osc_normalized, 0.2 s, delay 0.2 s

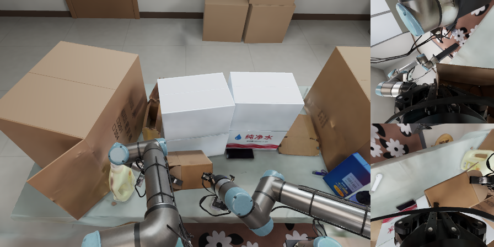R 276 148 301, 63 19 -75, 19 90 39, 0. L 248 285 291, -31 -90 -30, 64 3 -77, 3. Camera -155 259 1239, 61 0 -80, 1 -100 0

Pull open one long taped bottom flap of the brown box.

[-0.004, -0.039, -0.012, 0.070, 0.016, -0.081, 1.00, 0.000, 0.000, 0.000, 0.000, 0.000, 0.000, 1.00]
